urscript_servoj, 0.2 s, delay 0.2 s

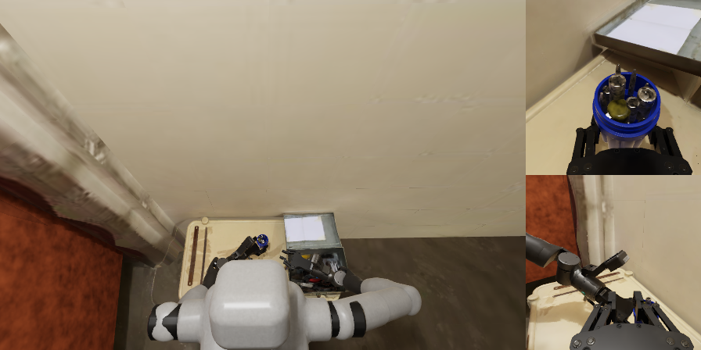R joints 22 57 -92 -79 45 -62 16, 263 -112 241, 42 91 3, 91 -42 -1, 21. L joints -1 11 35 -54 -4 -19 -23, 368 -21 61, 55 -74 -40, -79 -61 3, 53. Camera -15 -25 1447, 50 0 -87, -1 -100 -1
servoj([0.3841, 0.9915, -1.6043, -1.3867, 0.7892, -1.0779, 0.2719]) # right
rq_move(180) # right
servoj([-0.0205, 0.1911, 0.6035, -0.9478, -0.0745, -0.3266, -0.3960]) # left
rq_move(68) # left

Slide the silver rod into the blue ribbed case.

servoj([0.3770, 0.9917, -1.5926, -1.3867, 0.7892, -1.0746, 0.2744]) # right
rq_move(176) # right
servoj([-0.0583, 0.1578, 0.6174, -0.8447, -0.0449, -0.3780, -0.3701]) # left
rq_move(213) # left
